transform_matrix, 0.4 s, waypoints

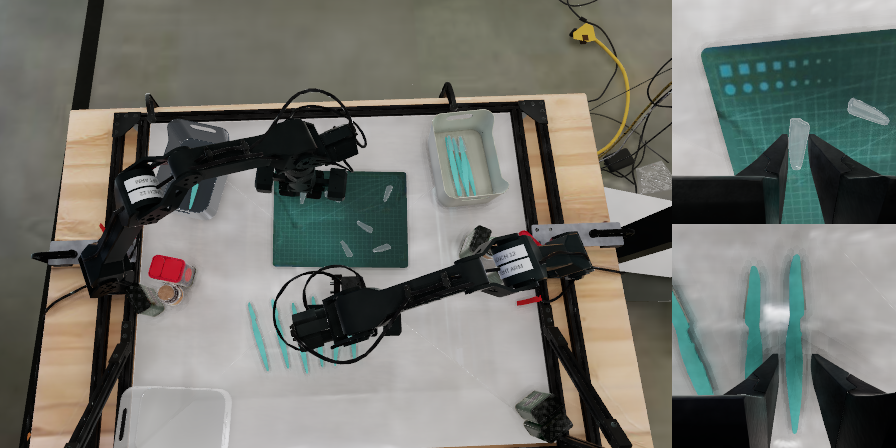R -111 -27 17, 0 -1 -100, -1 -100 1, 20. L 163 66 46, -1 1 -100, -14 -99 -1, 12. Camera -168 15 1017, 26 -2 -97, -4 -100 1
right matrix: 1.000 -0.011 -0.004 -0.111 -0.011 -1.000 -0.010 -0.027 -0.004 0.010 -1.000 0.017; gripper: 0.020
left matrix: 0.990 -0.144 -0.006 0.163 -0.144 -0.989 0.015 0.066 -0.008 -0.014 -1.000 0.046; gripper: 0.012

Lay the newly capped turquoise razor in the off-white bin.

right matrix: 1.000 -0.011 -0.002 -0.111 -0.011 -1.000 -0.007 -0.028 -0.002 0.007 -1.000 0.009; gripper: 0.018
left matrix: 0.990 -0.144 -0.006 0.163 -0.144 -0.989 0.014 0.066 -0.008 -0.013 -1.000 0.046; gripper: 0.000
